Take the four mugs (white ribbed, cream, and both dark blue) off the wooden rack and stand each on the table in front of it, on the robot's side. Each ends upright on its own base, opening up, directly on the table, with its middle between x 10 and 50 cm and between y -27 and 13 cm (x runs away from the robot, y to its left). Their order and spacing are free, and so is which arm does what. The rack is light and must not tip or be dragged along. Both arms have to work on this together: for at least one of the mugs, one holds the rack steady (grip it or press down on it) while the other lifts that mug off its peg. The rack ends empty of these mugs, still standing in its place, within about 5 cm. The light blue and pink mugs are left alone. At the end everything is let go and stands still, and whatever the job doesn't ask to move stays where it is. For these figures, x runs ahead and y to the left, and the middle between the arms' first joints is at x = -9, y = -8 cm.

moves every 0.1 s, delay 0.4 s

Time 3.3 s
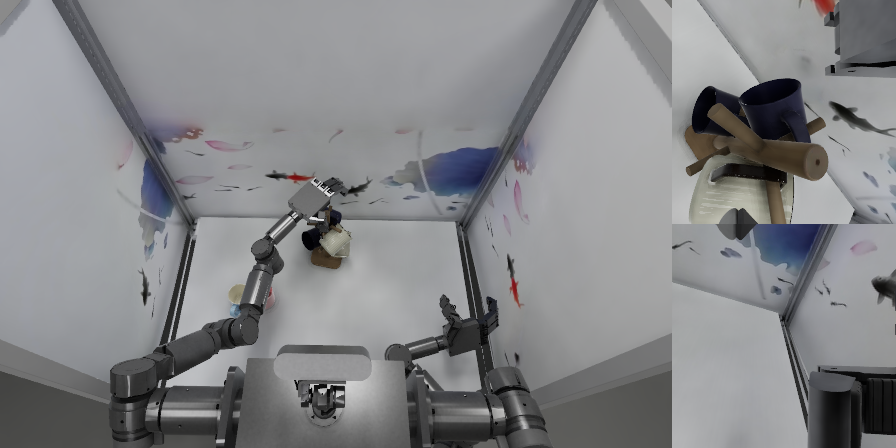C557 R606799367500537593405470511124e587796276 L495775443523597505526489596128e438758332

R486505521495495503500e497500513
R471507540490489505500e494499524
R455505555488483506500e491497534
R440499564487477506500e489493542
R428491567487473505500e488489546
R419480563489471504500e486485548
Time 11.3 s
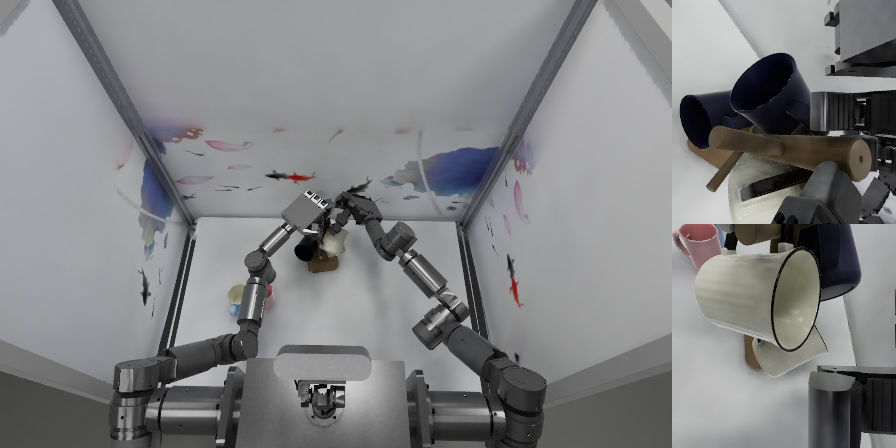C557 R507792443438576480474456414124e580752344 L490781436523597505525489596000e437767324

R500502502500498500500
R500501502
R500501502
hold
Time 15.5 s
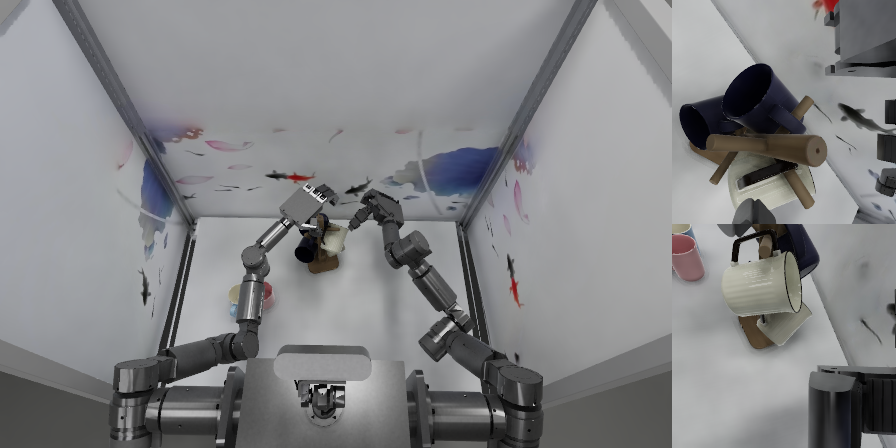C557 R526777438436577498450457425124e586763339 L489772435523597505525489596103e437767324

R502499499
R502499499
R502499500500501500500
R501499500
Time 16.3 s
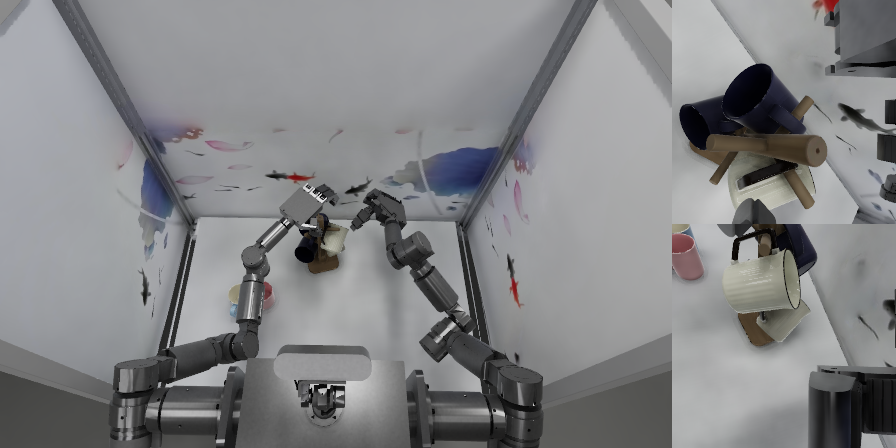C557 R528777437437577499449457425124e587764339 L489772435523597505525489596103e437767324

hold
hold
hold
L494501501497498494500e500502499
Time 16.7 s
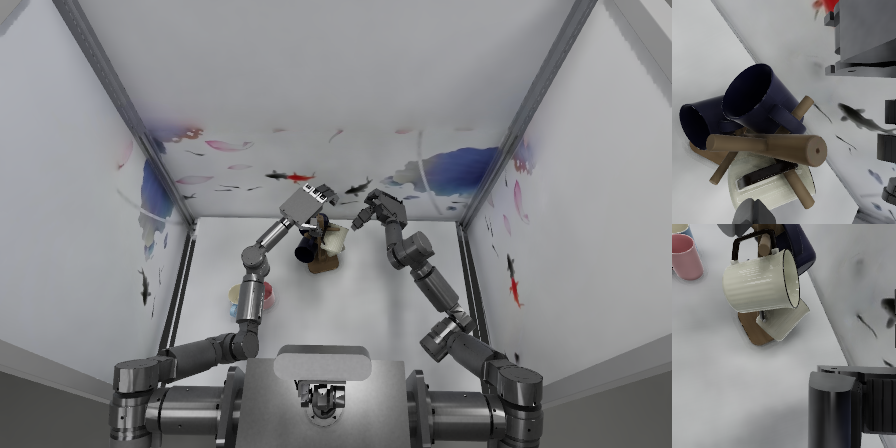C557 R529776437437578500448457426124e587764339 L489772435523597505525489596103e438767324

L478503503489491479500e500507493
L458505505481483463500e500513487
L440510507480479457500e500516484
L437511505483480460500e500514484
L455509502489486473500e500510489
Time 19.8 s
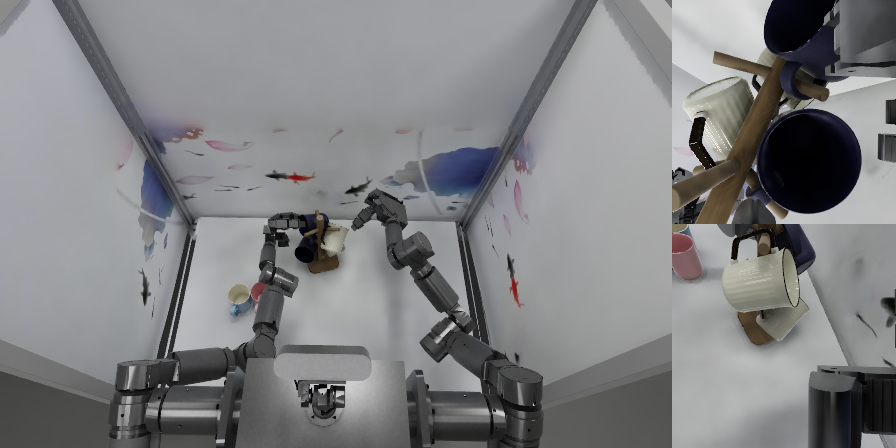C557 R529776437437577500448457426124e587764339 L469799443597499524487581557104e451760318

L504502500
L507503500501499500500
L508504499
L507505499
L507503500501500500500e488512500
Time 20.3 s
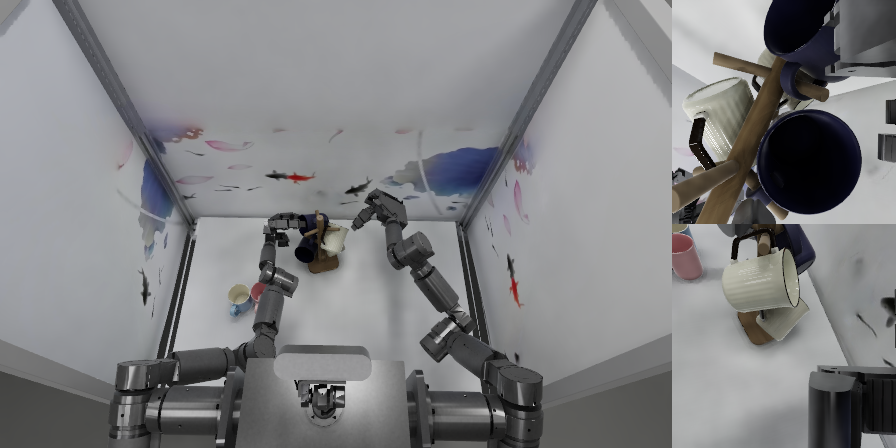C557 R529776437437577500448457426124e587764339 L469799443597499524487581557104e450760318

L506502500e487512500
L504503500
L504502501
L505502501
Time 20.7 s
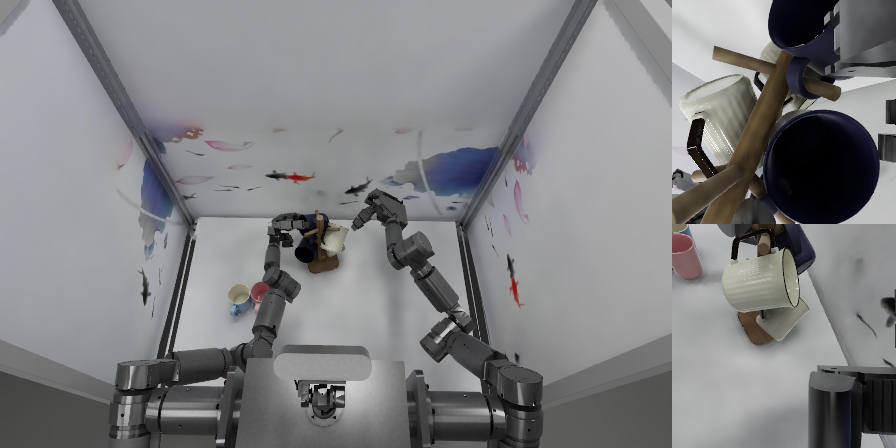C557 R529776437437577500448457426124e587764339 L473800443597498525487580558104e447764317

L504502500
L503501500
L503501501
L503501501
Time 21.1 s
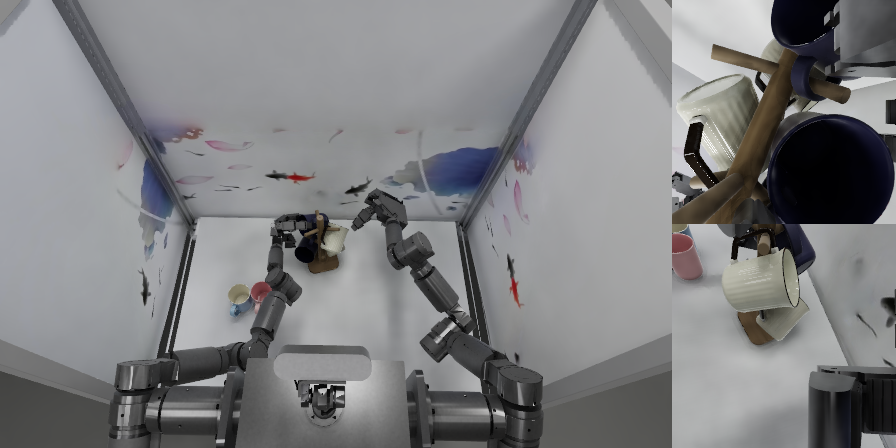C557 R529776437437577500448457426124e587764339 L475801443597498525487580558104e444766318

L502501500
L502501500e493504501
L502501500e493504502
L501501501
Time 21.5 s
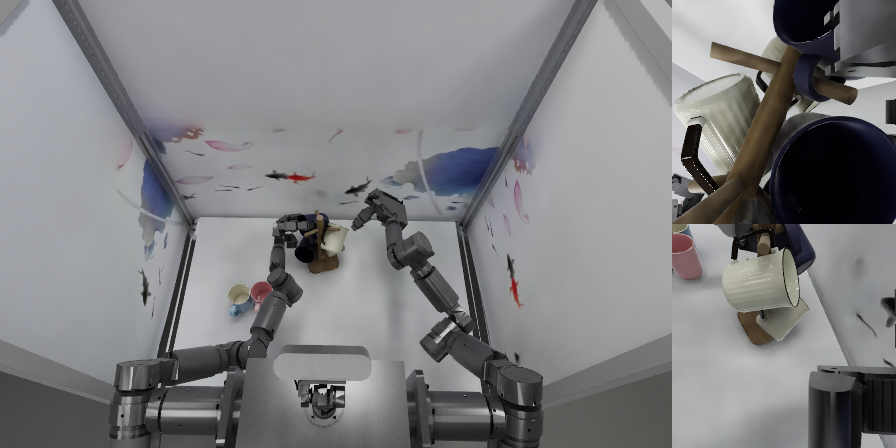C557 R529776437437577500448457426124e587764339 L476802443597498525487580558104e443767319

L502501501
L502501500
L502501500
L503500500
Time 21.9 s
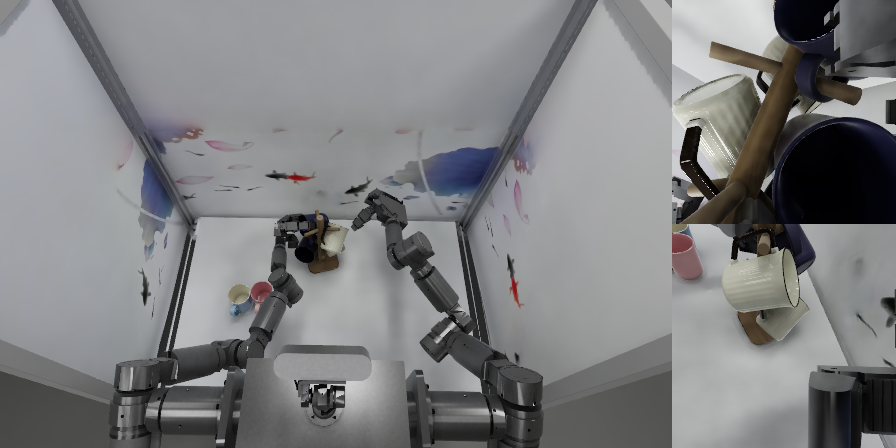C557 R529776437437577500448457426124e587764339 L477802443597498525487580558104e441767319

L502500500
L502501500
L502501501
L502501500500500500460
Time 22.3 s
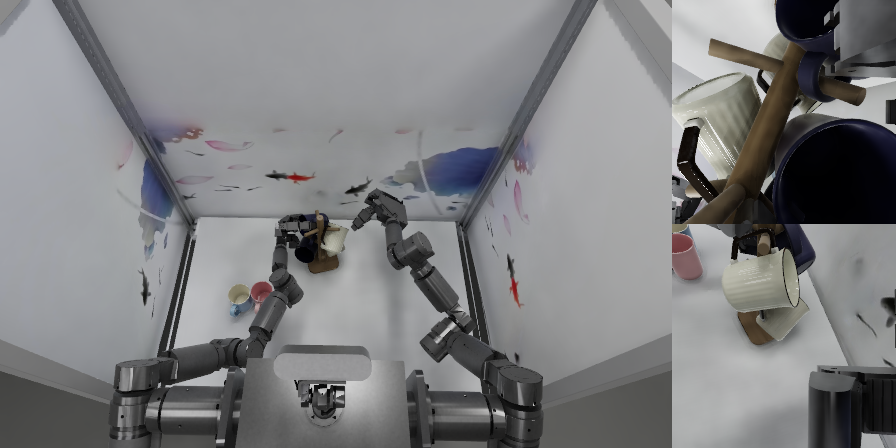C557 R529776437437577500448457426124e587764339 L478803443597498525487580558104e441767320

L501500500500500501460
L500500500500500501495
L500500500500500500495
L500500500500500500495
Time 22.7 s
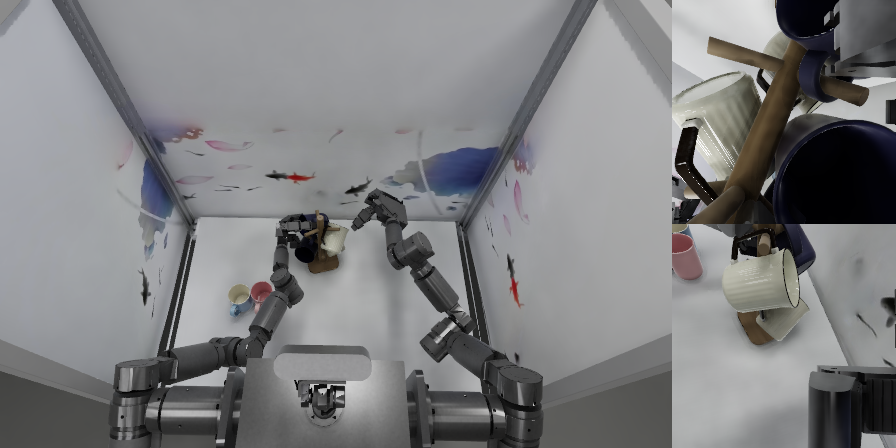C557 R529776437437577500448457426124e587764339 L479802444597498525487580559072e440767320

L500500500501500500505
hold
hold
hold
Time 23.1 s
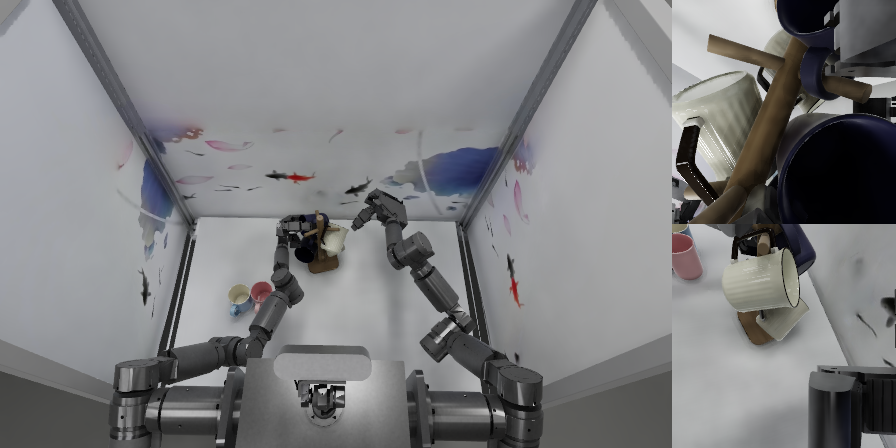C557 R529776437437577500448457426124e587764339 L479802444597498525486580559073e440767321

hold
L500494500
L500488500
L500489505
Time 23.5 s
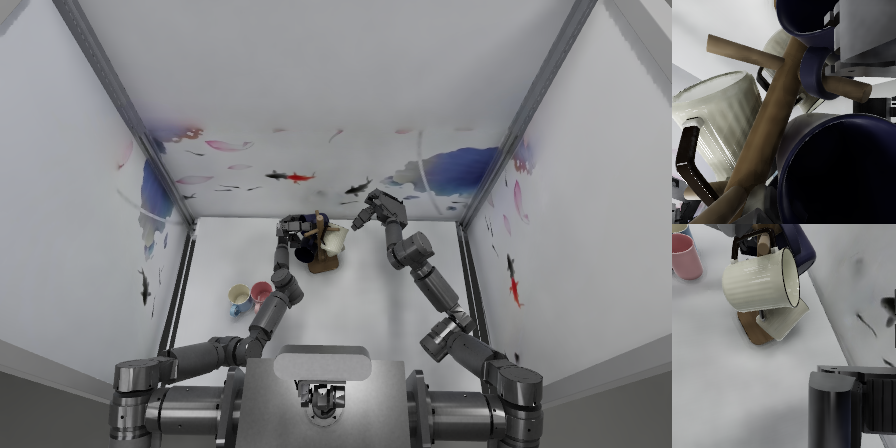C557 R529776437437577500448457426124e587764339 L479802444597498525486580559073e440767321

L498493511
L497493514
L498495509
L498494509
L497495511
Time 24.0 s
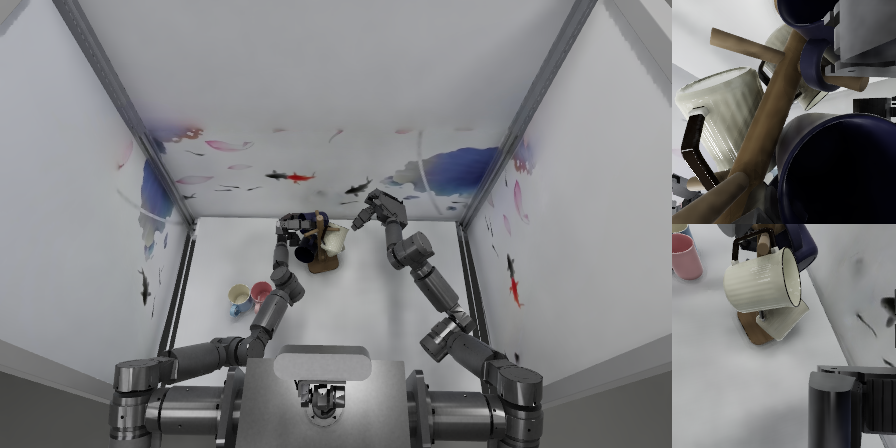C557 R529776437437577500448457426124e587764339 L479800445597499524486580559073e441765322

L496493513
L497493512
L497491512
L497489513
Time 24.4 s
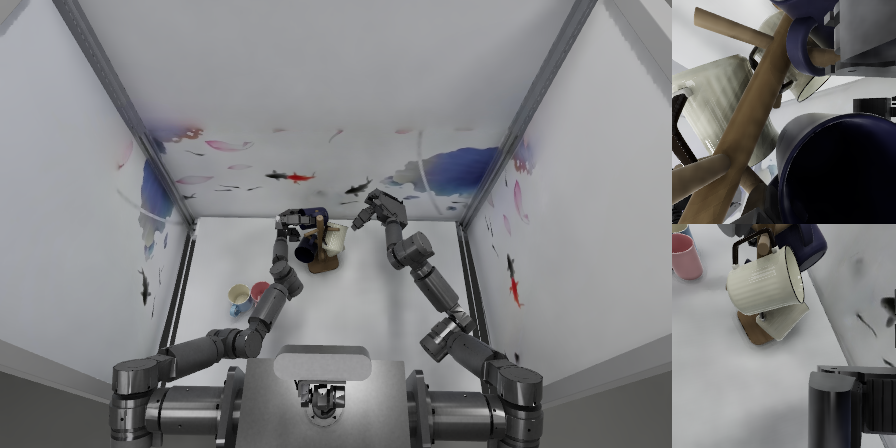C557 R529776437437577500448457426124e587764339 L478798449597499524486580559073e439762326

L495492509
L494495504
L494497502
L494496503
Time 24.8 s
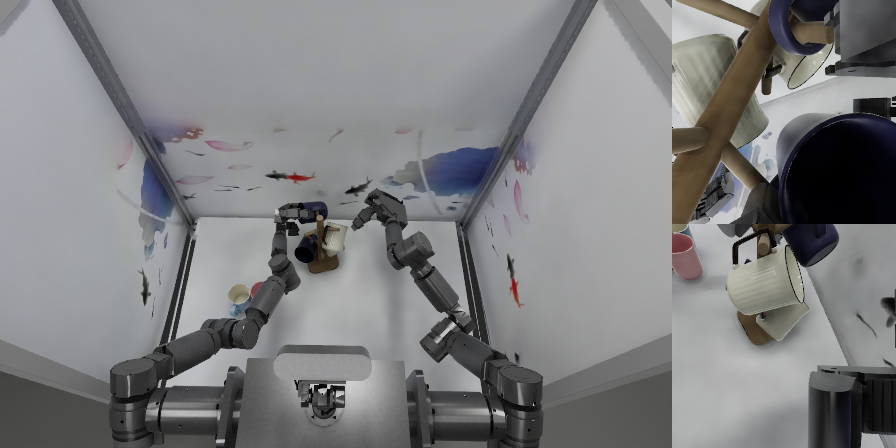C557 R529776437437577500448457426124e587764339 L477796454597499524486580558072e438758331

L496497502
L495497502
L493496502
L492494503
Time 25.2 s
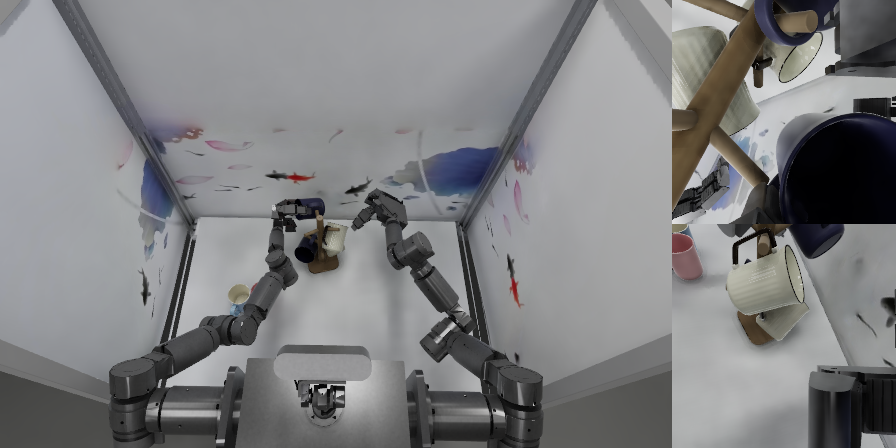C557 R529776437437577500448457426124e587764339 L474794456597500524486580559072e437757332

L491493503
L490492503
L490491504
L495494503
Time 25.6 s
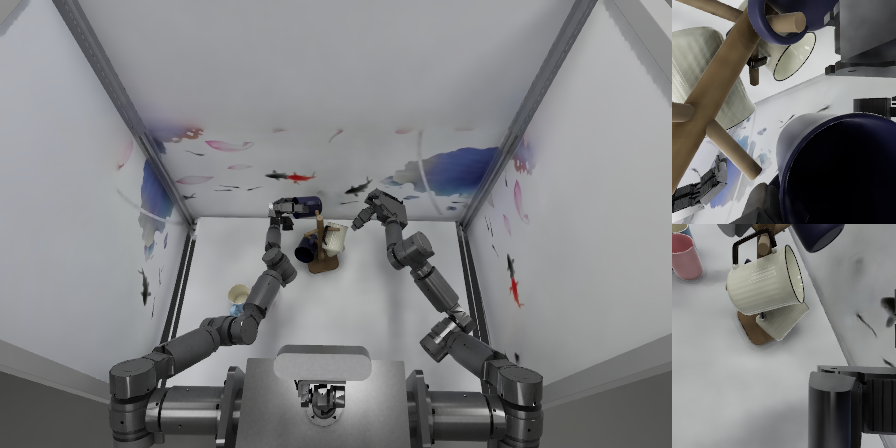C557 R529776437437577500448457426124e587764339 L472792457597500524485580559072e438757332

L499497501
hold
hold
hold
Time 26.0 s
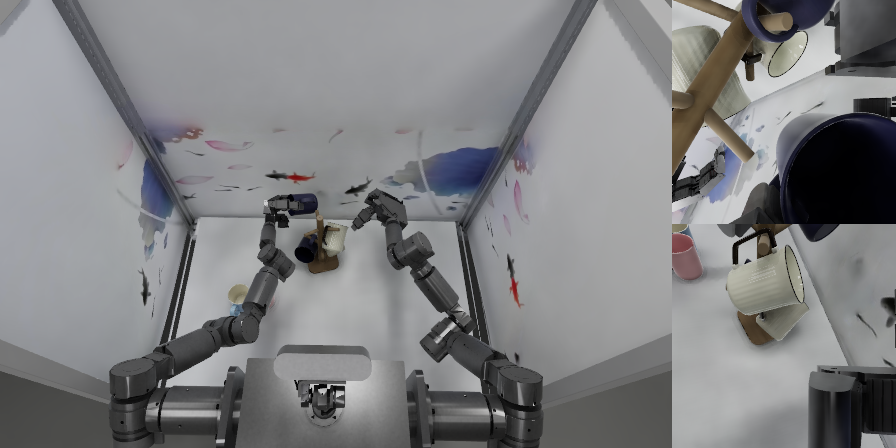C557 R529776437437577500448457426124e587764339 L468790458597500524486580559072e438756332

L498500501501500501500e499501500
L492499502503502503500e496506499
L483499503506504506500e490513498
L476498503510505509500e485520495
L474498499513508513500e481526492
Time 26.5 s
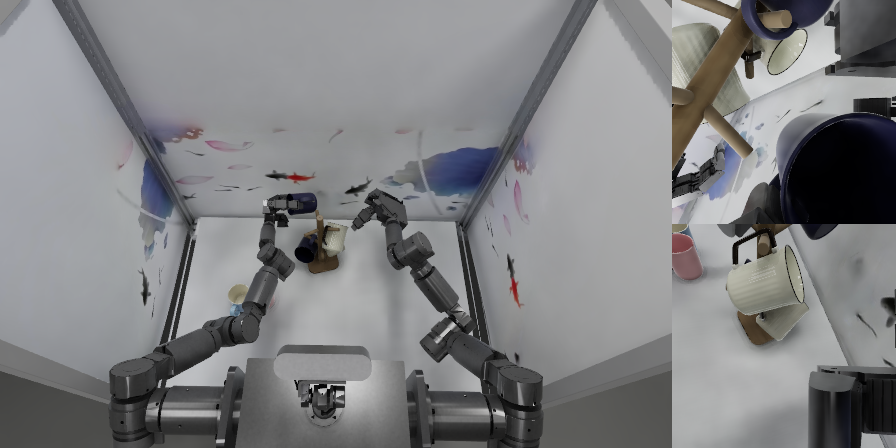C557 R529776437437577500448457426124e587764339 L468789458597499525486579559072e438757332

L474499493515511517500e477530489
L478500486516514520500e473532485
L484505476516517524500e470534481
L492508466516520525500e467534476
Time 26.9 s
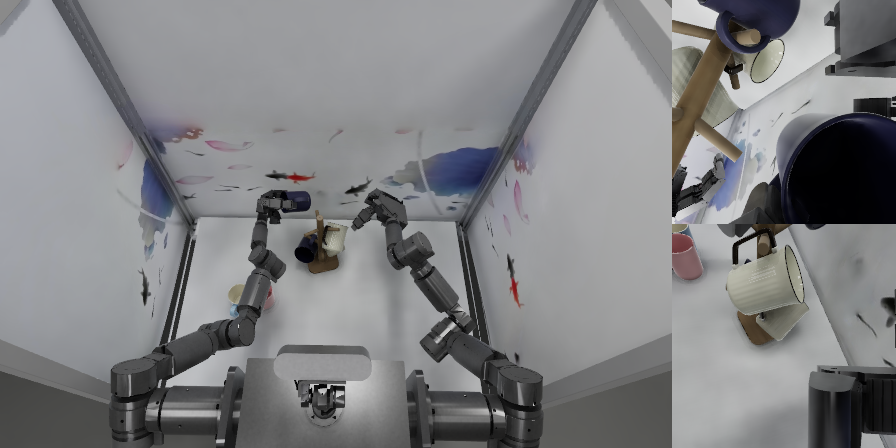C557 R529776437437577500448457426124e587764339 L459788459598510517481568571072e432764330

L502512451517526527500e465536469
L511523435517531530500e472534462
L517532425513531528500e497528457
L521544412513535535500e510528452
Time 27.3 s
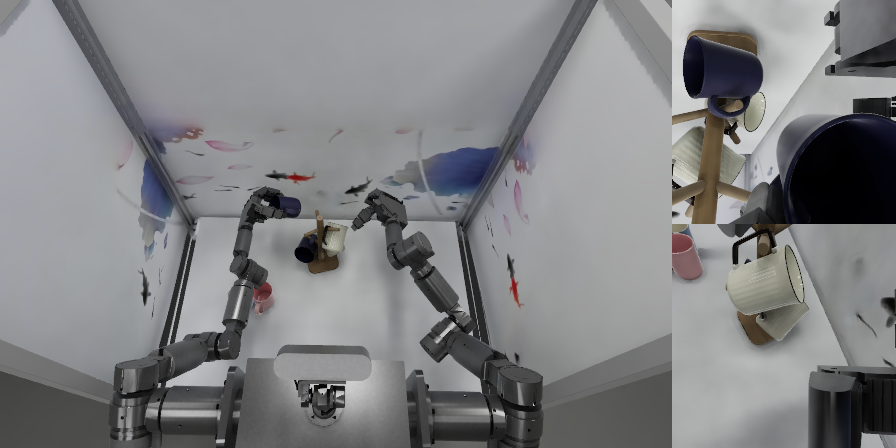C557 R529776437437577500448457426124e587764339 L452789451592540501480543588072e418776324

L526563386511542540500e495527446
L514560413504529530500e488518461
L508542429503523519500e479509471
L510532417507529519500e471506471
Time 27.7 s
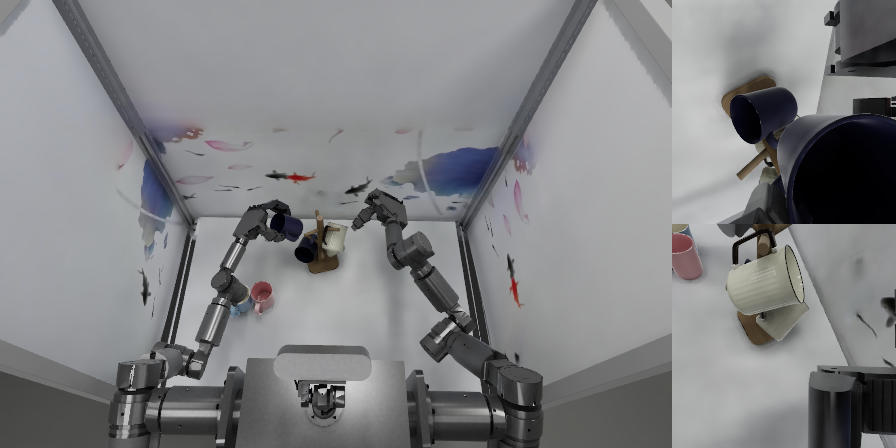C557 R529776437437577500448457426124e587764339 L456790432574566487501518598071e399785315

L509539400505533520500e469505466
L502534407504530517500e471502470
L498528417503526514500e475499475
L496522431501522510500e480498480
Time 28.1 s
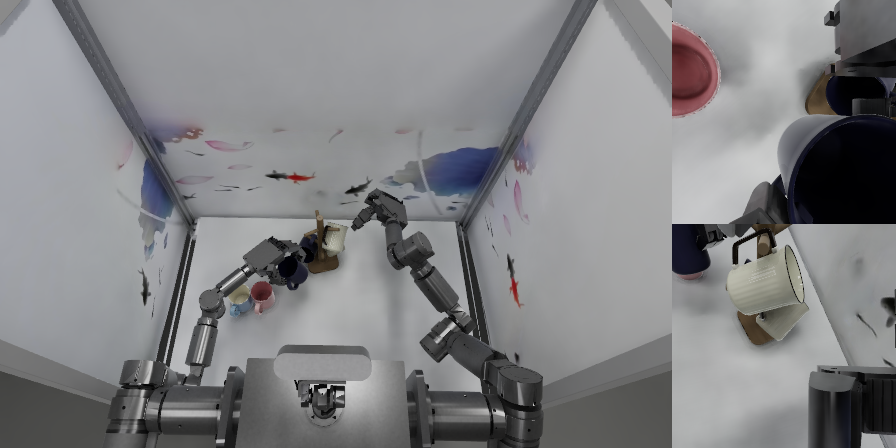C557 R529776437437577500448457426124e587764339 L464812390526592471544515588071e393792299

L496514449501516507500e486498486
L497508470500509504500e492499492
L498503489500503502500e497500497
hold
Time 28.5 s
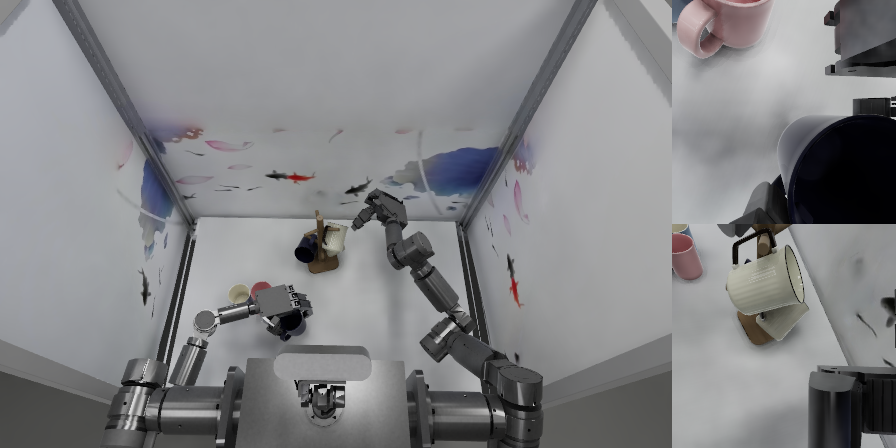C557 R529776437437577500448457426124e587764339 L463825355495596472571523566071e383793288

hold
hold
hold
L501501500
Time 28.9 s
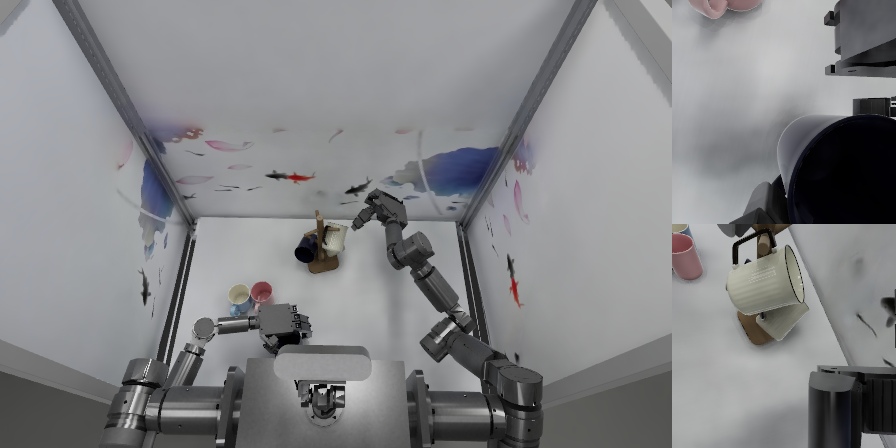C557 R529776437437577500448457426124e587764339 L462826347489596473575526561071e380792285

L501502500499500501500
L501502501
L501502501500501501500
L501502500500501502500
L501502500
L501502501499500501500
L501502501499500501500
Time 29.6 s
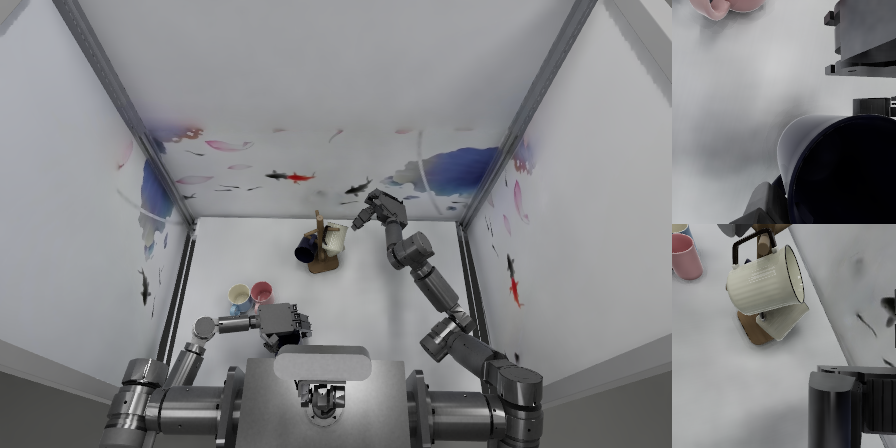C557 R529776437437577500448457426124e587764339 L462827348487595472575527561071e380792286

L501502501500500502500
L502502500
L501502500499500501500
L501502500499500502500
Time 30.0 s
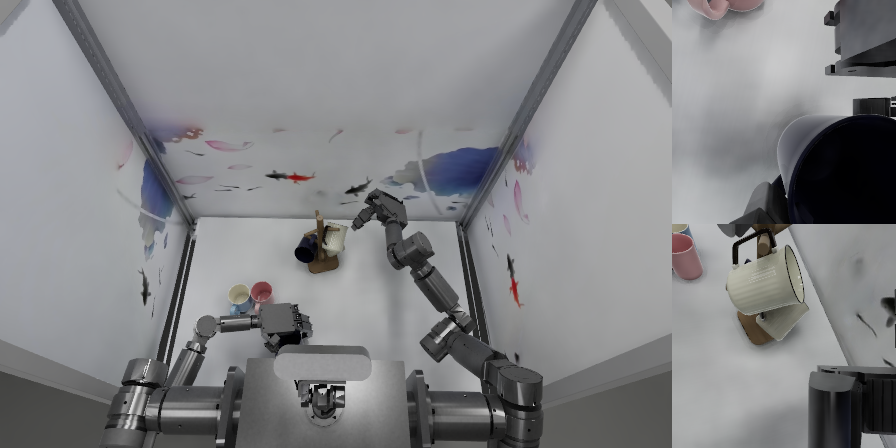C557 R529776437437577500448457426124e587764339 L462828348485595472574530560071e381792287

L501502501
L501502500499500501500
L501503500
L501503501500500502500
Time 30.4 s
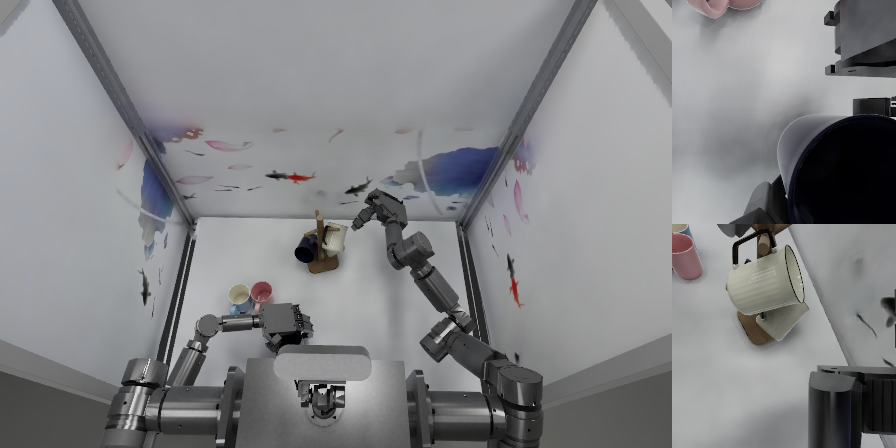C557 R529776437437577500448457426124e587764339 L463829348483594470573532560071e381792288

L502502500
L502501501499500501500
L501502501
L500502500
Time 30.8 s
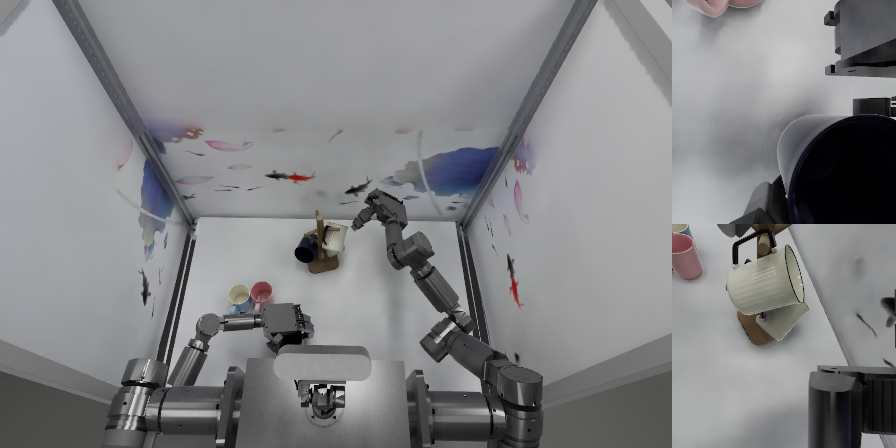C557 R529776437437577500448457426124e587764339 L463830348481593470573534560071e382792288

L500502500
L500503500
L500503500
L500502500
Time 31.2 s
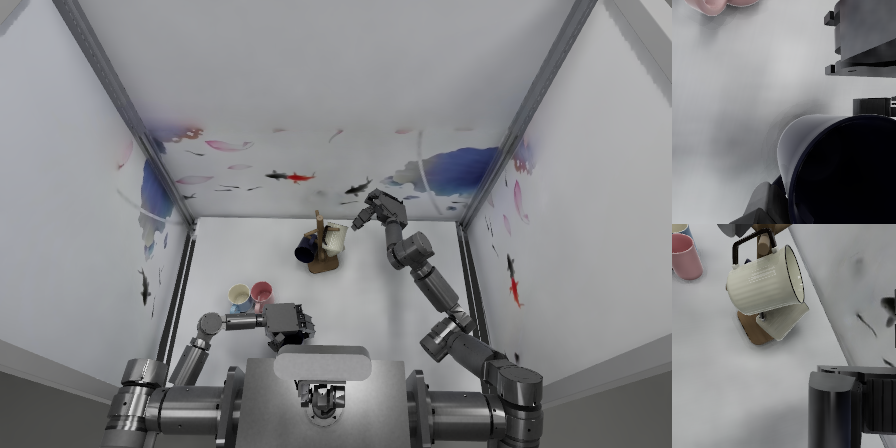C557 R529776437437577500448457426124e587764339 L463831349480593469572535560071e382792289

L501502500
L501502500
L500502500
L500502500
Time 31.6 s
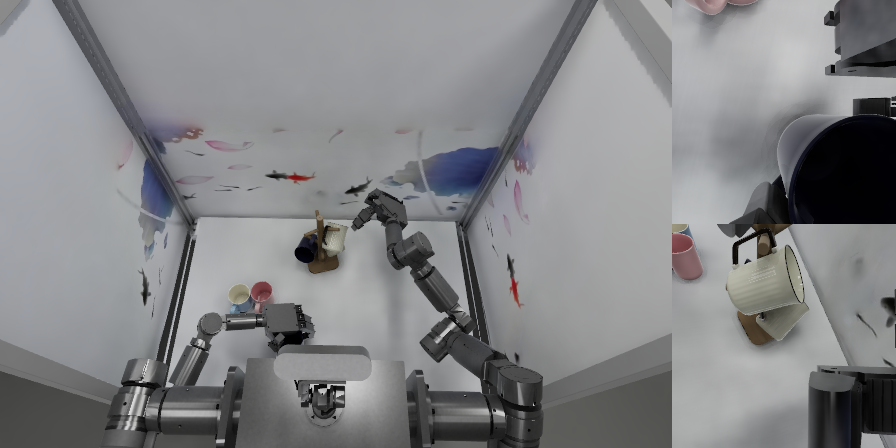C557 R529776437437577500448457426124e587764339 L463832349480593469572535559071e383792289

L501502499
L501502500
L500503500
L500503500
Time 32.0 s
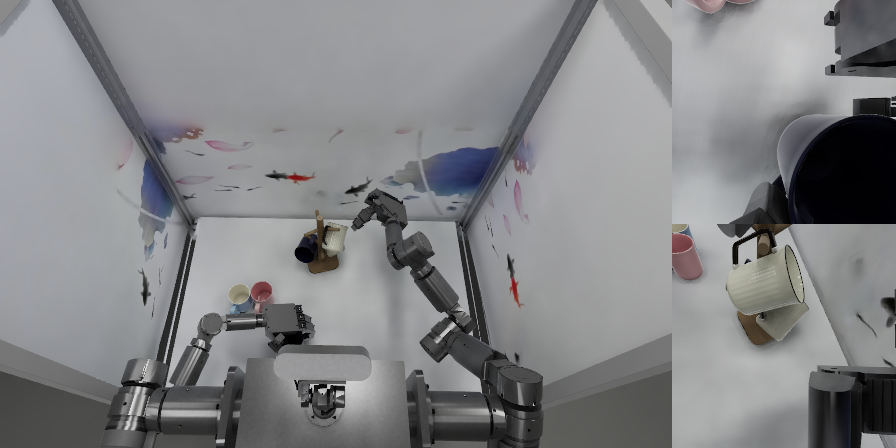C557 R529776437437577500448457426124e587764339 L463833349480593469572535560071e383792289

hold
L501501500
L501502500
L500503500
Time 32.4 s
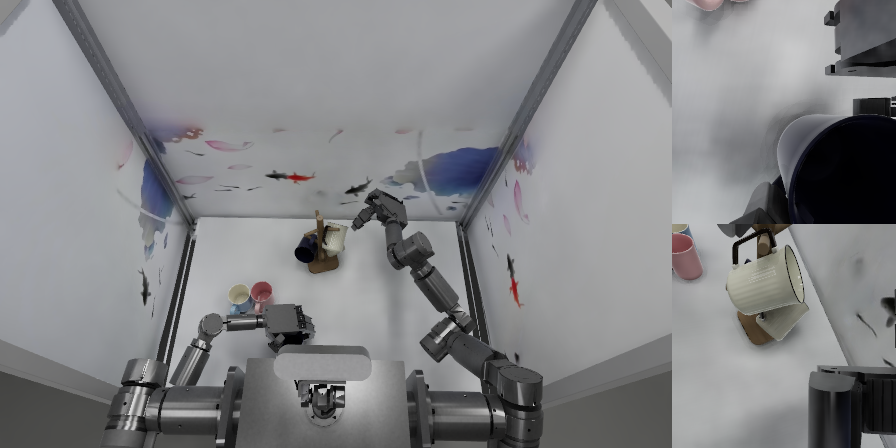C557 R529776437437577500448457426124e587764339 L463834349480593469572535560071e383792289

L500502500
L500502500
L501502500
L501502500
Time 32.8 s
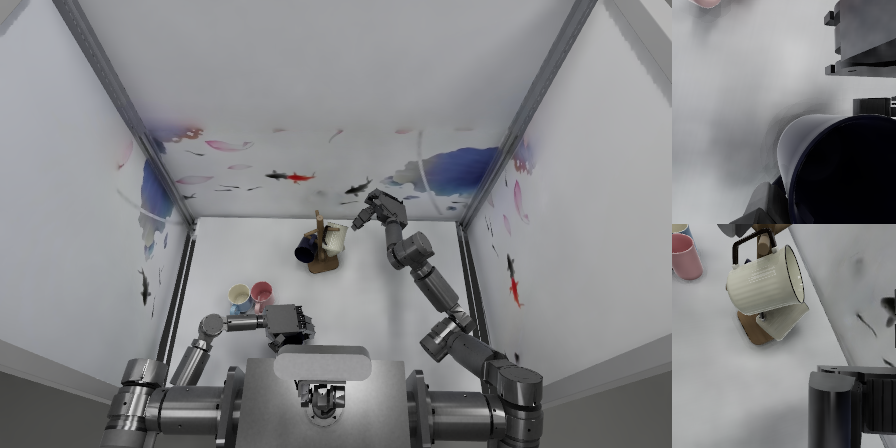C557 R529776437437577500448457426124e587764339 L463834349480593469572535560071e383792289

L500503500
L500502500
L500502500
L501502500
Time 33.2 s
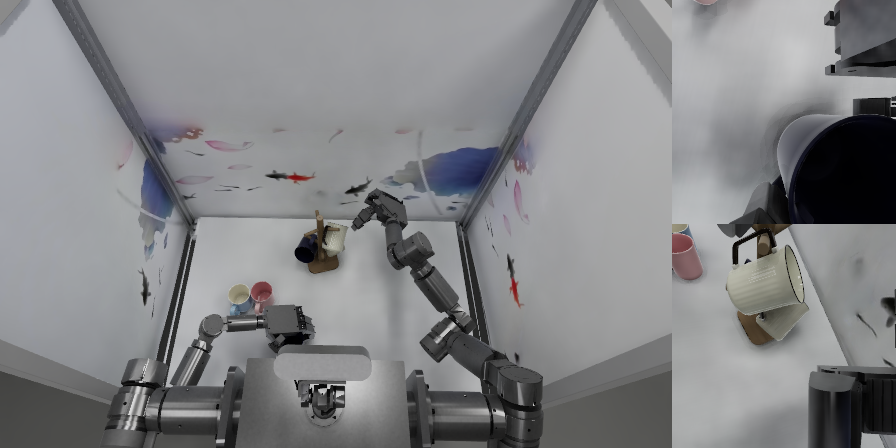C557 R529776437437577500448457426124e587764339 L463835349480593469572535560071e384793288

L501502500
L500502500
L500503500
L500503500
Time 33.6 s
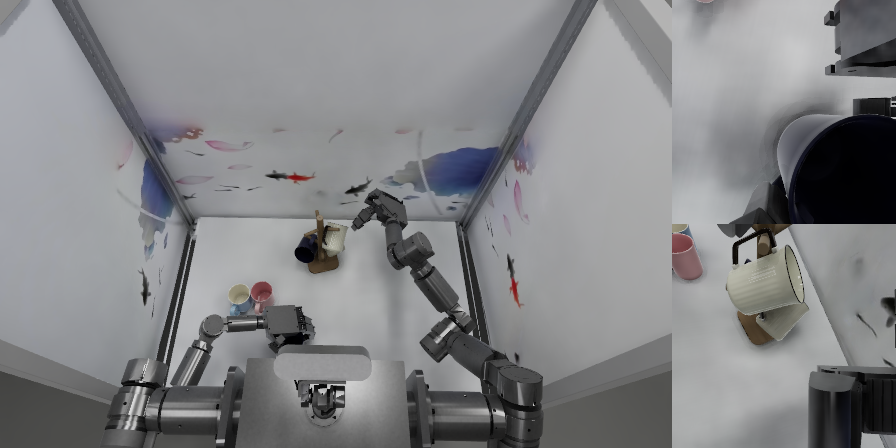C557 R529776437437577500448457426124e587764339 L463836349480593469572535560071e384793288

L500502500
L500500500
hold
hold
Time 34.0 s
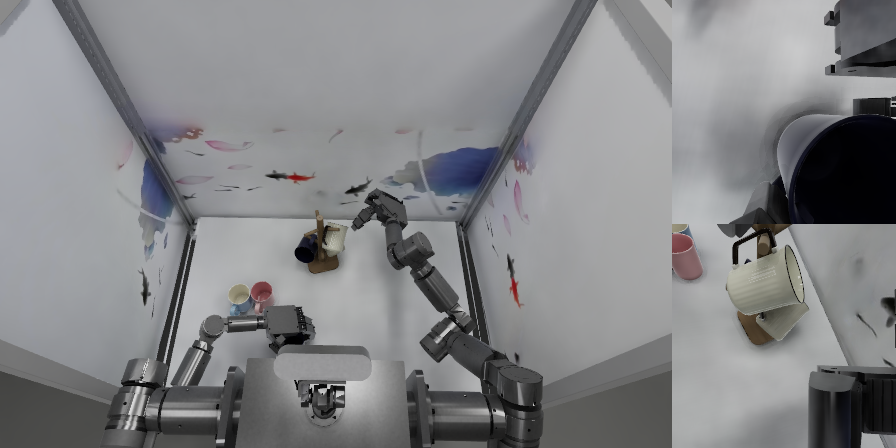C557 R529776437437577500448457426124e587764339 L464837349481593469572535560071e384793288

hold
L500500500500500500540
L500500500500500500540
L500500500500500500526
L500500500500500500507
hold
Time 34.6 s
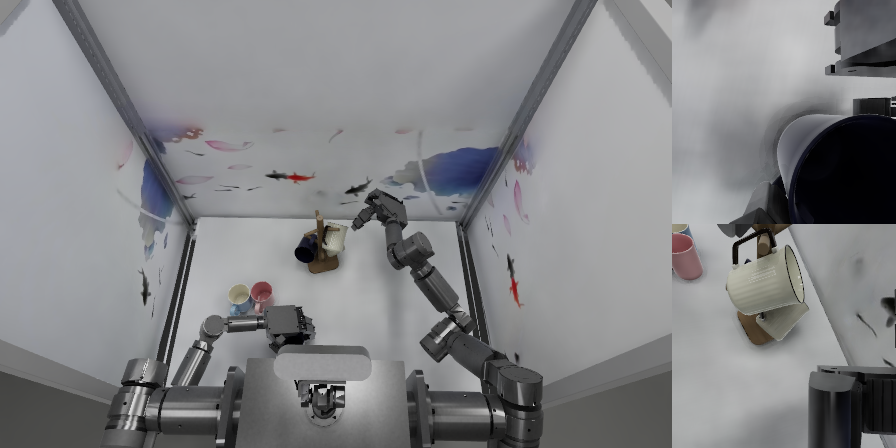C557 R529776437437577500448457426124e587764339 L464837349481593469572535560078e384793288

hold
hold
hold
L502490501
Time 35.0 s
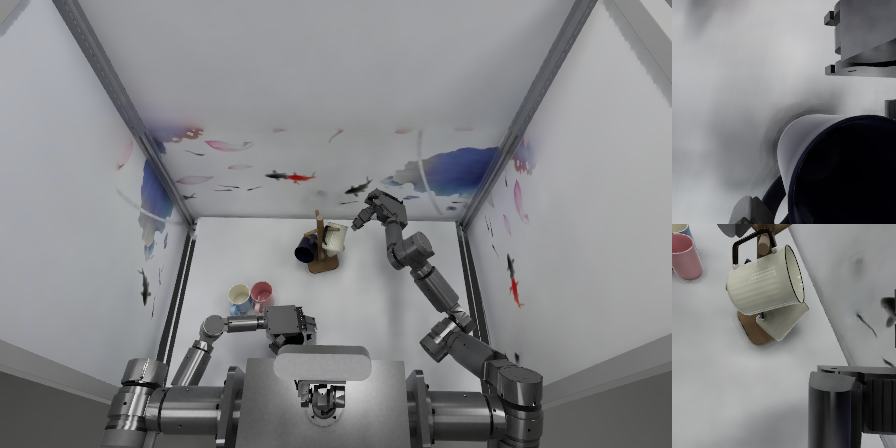C557 R529776437437577500448457426124e587764339 L464837349481593469572535560103e384793288

L504479502
L505475503
L505475503
L504475504
L504475504
L503486502
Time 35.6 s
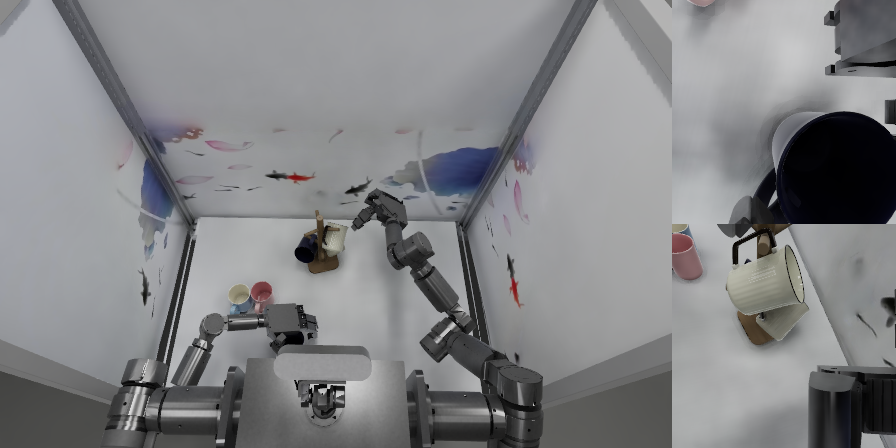C557 R529776437437577500448457426124e587764339 L465831349481593468572535560103e384792290

L501497501
hold
hold
hold
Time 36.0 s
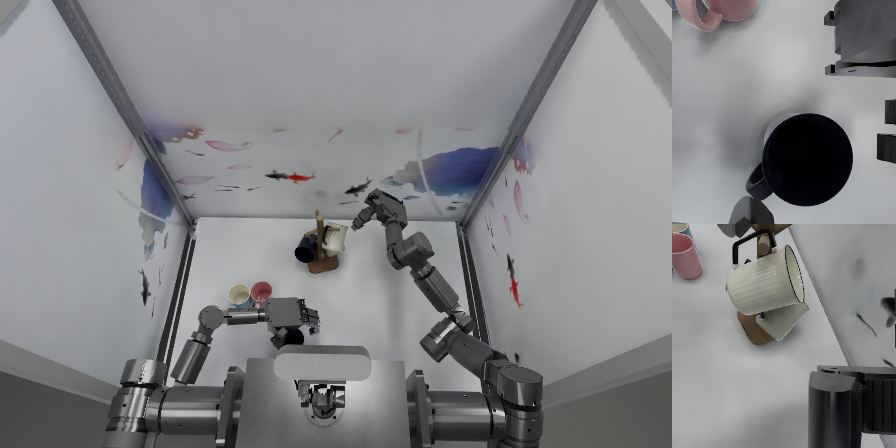C557 R529776437437577500448457426124e587764339 L467821351481593469572534560103e384792294

L501500500501501501500e502500500
L504501501505504502500e508502500
L509502503511508504500e516503500
L514501505515511506500e524503501
L518499508519513508500e531503502
L521496510521515508500e536502502
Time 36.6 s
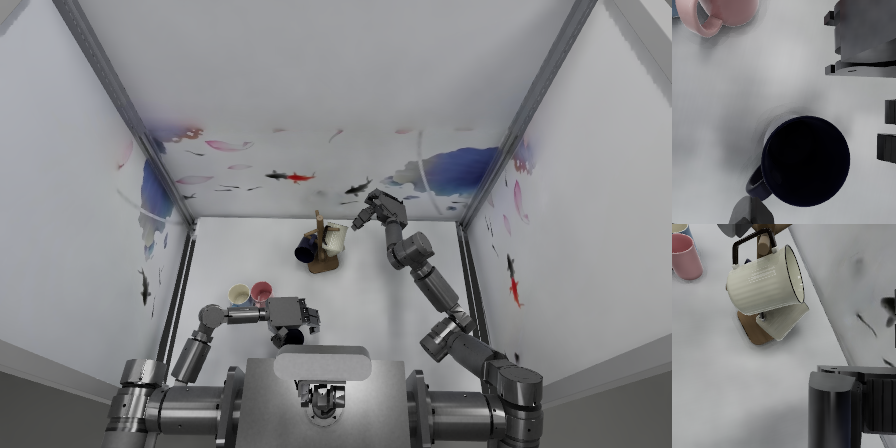C557 R529776437437577500448457426124e587764339 L468821351479594473573534559103e386792294

L523491511522517509500e539500502
L524486513523518509500e541497503
L523482514524517509500e541495502
L523479513522516508500e539493501
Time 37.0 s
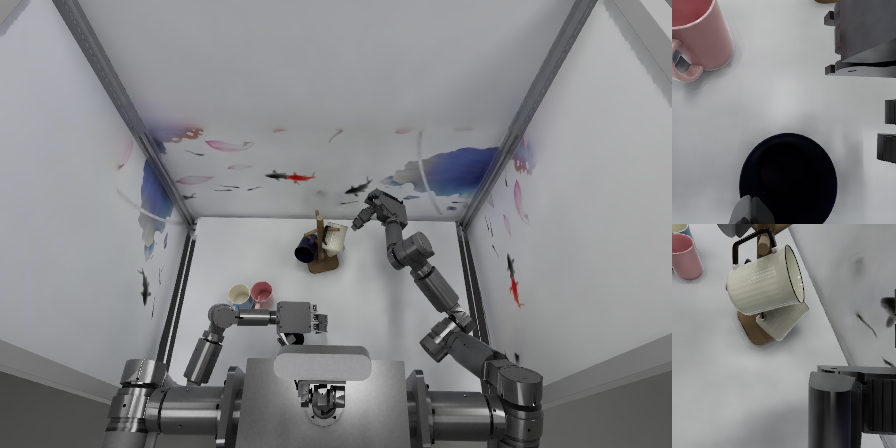C557 R529776437437577500448457426124e587764339 L474822354466594504581527552103e397793294

L521478513520515507500e537491502
L519478511517513507500e532491502
L515480508513511506500e527491502
L511483506510508504500e520492501
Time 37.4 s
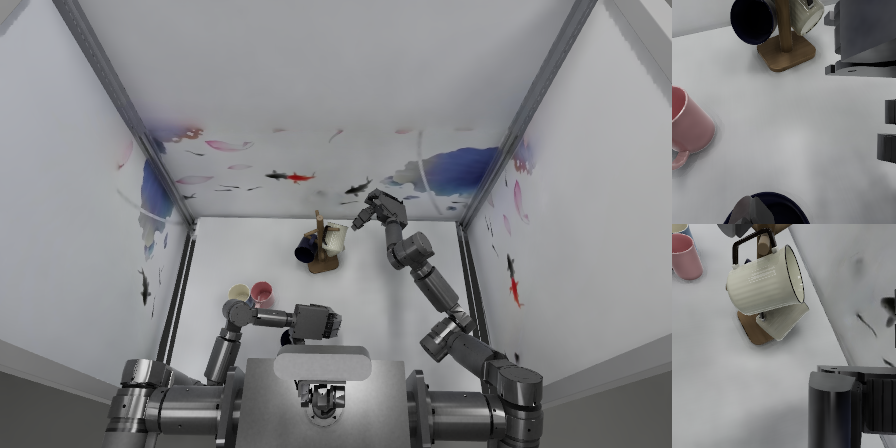C557 R529776437437577500448457426124e587764339 L484815359461580545590522538103e413791295

L506490503506504502500e511496500
L503496501e504498500
hold
hold
